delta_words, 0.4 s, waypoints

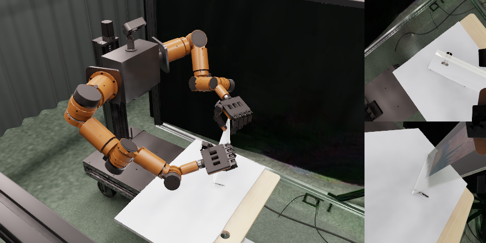R 236 1131 1337, 29 71 64, -91 0 41, 9, tips -97 -82 140, -84 -96 139, -53 -102 132, -37 -90 43, -19 -109 34. L 258 1066 1458, -21 98 -4, 87 17 -47, 7, tips -98 82 140, -85 98 141, -51 99 130, -37 91 43, -18 109 35. Camera 1351, 0 56 83, 100 0 0

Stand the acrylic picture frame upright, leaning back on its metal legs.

R left 3 up 1 tipaway 0 open 12t500502502i498495506m492487508r499499499l500500500 L left 2 up 1 tipaway 0 open 11t501499501i501500505m492514509r500500500l500500499
